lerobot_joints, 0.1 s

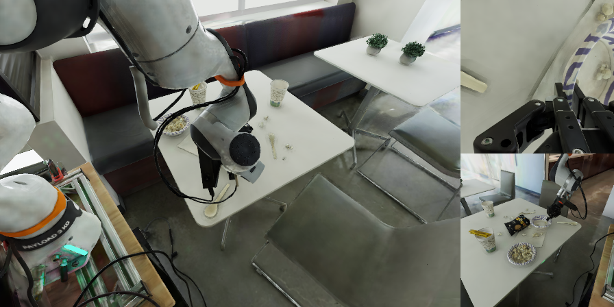R joints -42 29 25 -134 65 155 -52, 496 -68 43, 29 49 -82, 42 71 57, 12. Camera 176 -430 646, 44 49 -75, 75 -67 1
{"j1.pos": -42.1, "j2.pos": 29.4, "j3.pos": 25.3, "j4.pos": -134.2, "j5.pos": 65.1, "j6.pos": 155.1, "j7.pos": -52.4, "grip.pos": 13}

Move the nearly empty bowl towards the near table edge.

{"j1.pos": -42.3, "j2.pos": 26.6, "j3.pos": 25.4, "j4.pos": -136.1, "j5.pos": 64.7, "j6.pos": 153.6, "j7.pos": -51.5, "grip.pos": 0}
